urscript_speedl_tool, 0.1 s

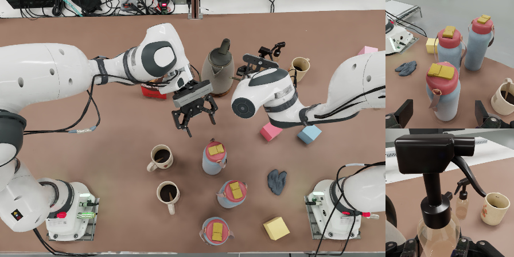R 244 823 568, 31 56 76, 93 -1 -37, 42. L 15 770 291, 35 67 -65, -88 0 -48, 85. Camera 1036, -2 93 36, 100 2 0

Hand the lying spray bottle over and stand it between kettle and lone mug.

speedl(in_tool([-0.031, 0.070, 0.114, -0.20, 0.04, 0.14]), a=5) # right
rq_move(241) # right
speedl(in_tool([0.000, 0.000, 0.000, 0.00, 0.00, 0.00]), a=5) # left
rq_move(0) # left
